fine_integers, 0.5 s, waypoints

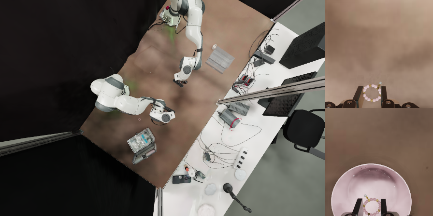R 549 -479 79, 0 0 -100, 100 9 0, 25. L 474 -55 59, 0 0 -100, -100 4 0, 26. Camera 500 -452 1294, -2 3 -100, 82 57 0
54860,-47912,7919,21193,23177,-66,2529,47401,-5517,5934,21709,-22708,-17,2600

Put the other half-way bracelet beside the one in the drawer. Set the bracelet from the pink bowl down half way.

51391,-28592,7070,21191,23202,-57,0,54473,11851,10142,21825,-22622,-59,26
